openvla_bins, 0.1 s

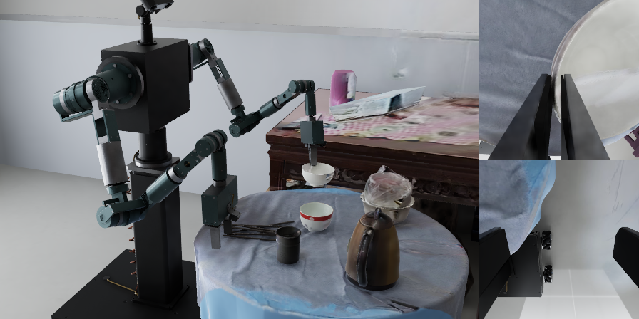R -48 212 1519, 3 94 34, -34 33 -88, 80. L 277 9 2079, 6 100 8, 17 7 -98, 5. Camera 929, 0 -94 -34

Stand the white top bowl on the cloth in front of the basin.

128 128 128 128 128 128 255 128 130 131 129 127 129 0
